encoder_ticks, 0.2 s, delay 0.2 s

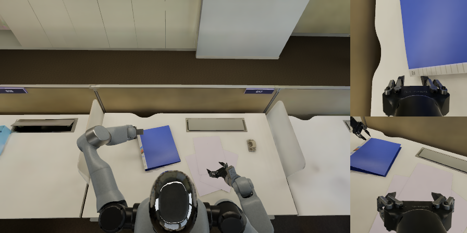R joints -112 46 53 133 30 -41 -20, 352 -274 254, 65 32 -68, 47 -88 3, 93. L joints 149 63 -56 -74 -62 16 5, 663 264 142, 50 -2 -86, -86 -8 -50, 45. Camera -123 13 1502, 57 -3 -82, -2 -100 3
776,2571,2654,3557,2393,1577,1819,93,3742,2760,1410,1208,1339,2232,2104,45

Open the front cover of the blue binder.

1013,2303,2359,3497,2591,1575,1989,84,3742,2760,1409,1208,1339,2232,2104,44
